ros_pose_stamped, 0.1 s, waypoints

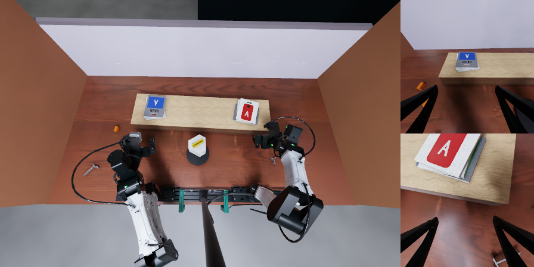R 295 -308 102, 55 20 -81, 17 -98 -12, 98. L 249 292 207, 93 -4 -37, -4 -100 0, 98. Camera 23 32 896, 34 -1 -94, 1 -100 1
right_pose: {position: {x: 0.2946, y: -0.3078, z: 0.1019}, orientation: {x: -0.949, y: -0.065, z: -0.295, w: 0.086}}
right_gripper: {position: 0.0976}
left_pose: {position: {x: 0.2492, y: 0.2924, z: 0.2074}, orientation: {x: 0.827, y: -0.018, z: 0.562, w: 0.010}}
left_gripper: {position: 0.0981}

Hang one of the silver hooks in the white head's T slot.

right_pose: {position: {x: 0.2829, y: -0.3395, z: 0.0899}, orientation: {x: -0.968, y: 0.068, z: -0.229, w: 0.076}}
right_gripper: {position: 0.0982}
left_pose: {position: {x: 0.2491, y: 0.2928, z: 0.2068}, orientation: {x: 0.829, y: -0.020, z: 0.559, w: 0.011}}
